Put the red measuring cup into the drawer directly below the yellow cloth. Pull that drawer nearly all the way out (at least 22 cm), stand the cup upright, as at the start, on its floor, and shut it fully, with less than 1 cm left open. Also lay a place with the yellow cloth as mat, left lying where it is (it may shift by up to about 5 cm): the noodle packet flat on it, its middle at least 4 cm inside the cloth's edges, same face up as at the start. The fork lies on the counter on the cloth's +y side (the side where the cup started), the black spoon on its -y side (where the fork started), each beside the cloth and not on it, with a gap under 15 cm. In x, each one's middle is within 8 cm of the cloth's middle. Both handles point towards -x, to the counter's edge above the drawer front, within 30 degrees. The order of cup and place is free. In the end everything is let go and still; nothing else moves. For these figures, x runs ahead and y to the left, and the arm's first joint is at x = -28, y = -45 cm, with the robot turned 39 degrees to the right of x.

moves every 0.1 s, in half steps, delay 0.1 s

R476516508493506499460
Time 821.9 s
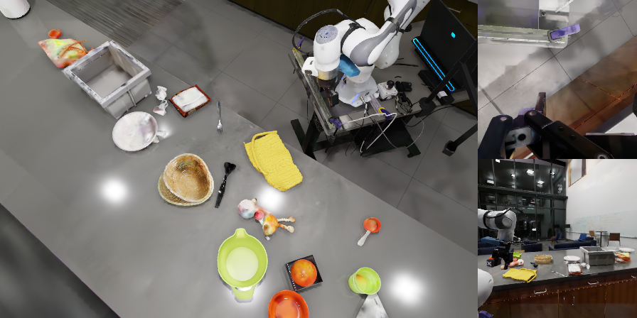C563 R589762452524597500531493405088e666662519

R454534515486514498460
R437546522481518497460
R428556526477520496460
R423558525474522496467
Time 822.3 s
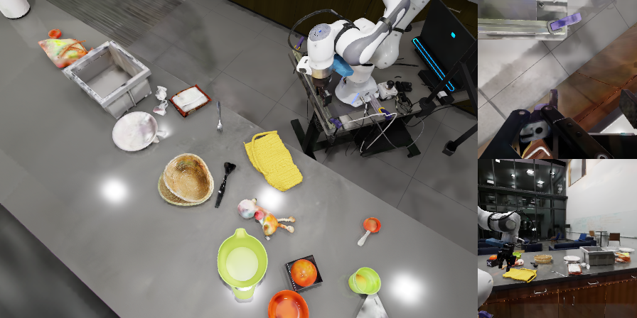C563 R582766455523597492524487404058e662661518

R426556522476520497476
R426556522476520497485
R425556521474522499494
R427554521476520497500
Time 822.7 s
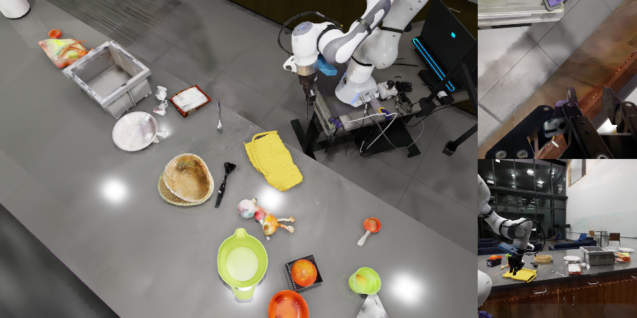C563 R571774458523595479513475404033e654658516

R426556522476520497500
R423556522476520497500
R422554521476520497500
R419552521477520498500
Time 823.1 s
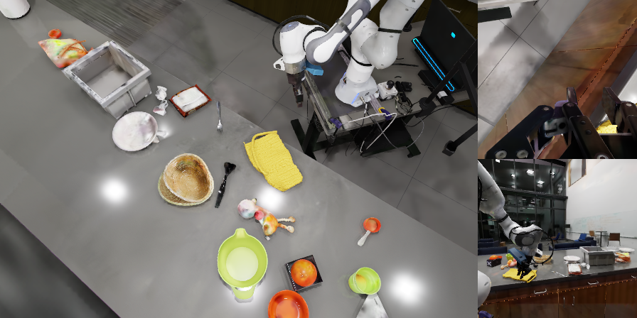C563 R562781461522592467503466406033e645657513

R416552521476520500500
R415556520476520500500
R415560520476522500500
R416566521477522498500
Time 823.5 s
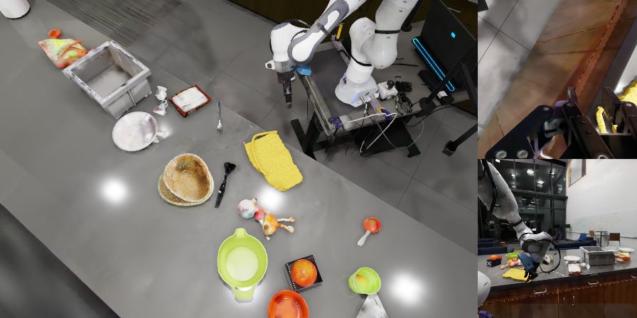C563 R551790465517586452491453412033e630657510

R418568520477522498500
R419572518479520500500
R420574517479520500500
R424578515477520498500
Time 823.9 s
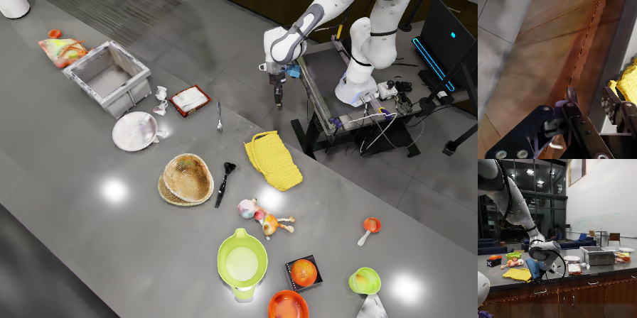C563 R541799467512580441480444419033e615660506

R426578514476520500500
R431582511474520499500
R434582508473520500500
R438578506474520499500
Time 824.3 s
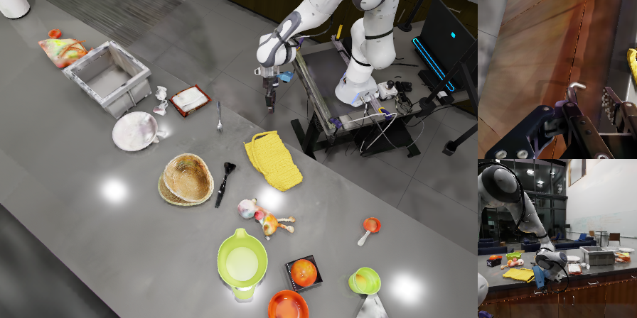C563 R533811469505574433470437429033e599667503

R452558503479514500500
R457548499483512501500
R463538496485510502500
R466532493485510502500
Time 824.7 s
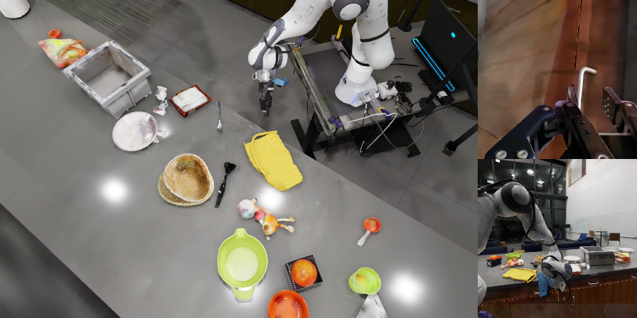C563 R528819470502569428465433435033e589673503

R470528495485508502500
R474524496486508504500
R476520497487506502500
R479518497489506503500
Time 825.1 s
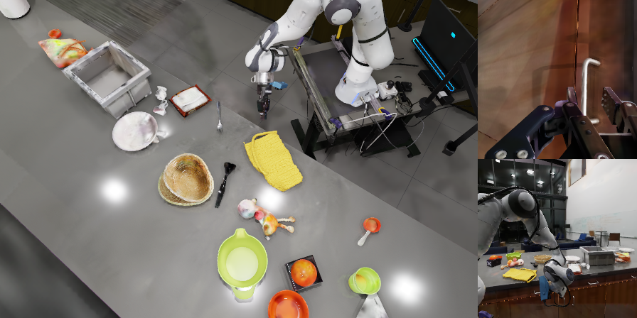C563 R525824470499566425462430440033e583678503

R479516497489506503500
R479514497489506503500
R481512497489506503500
R484506497492504503500
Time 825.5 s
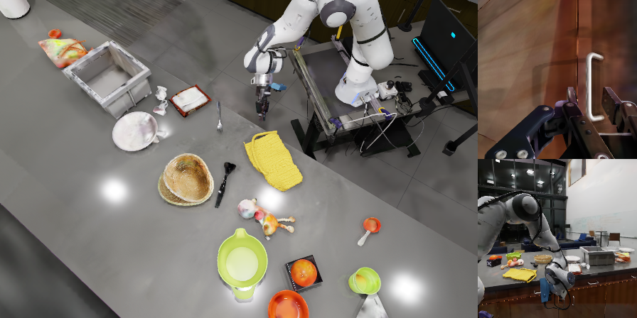C563 R524827470497563423460428443033e580681503

R489502498492502503500
R490498496493502505500
R490496496493502505500
R490494496495502503500
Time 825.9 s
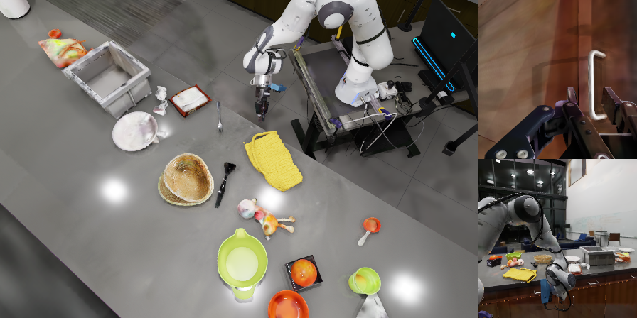C563 R523828470497563422460428443033e579682503

R491494498495502503500
R493496499495502503500
R494498500
hold
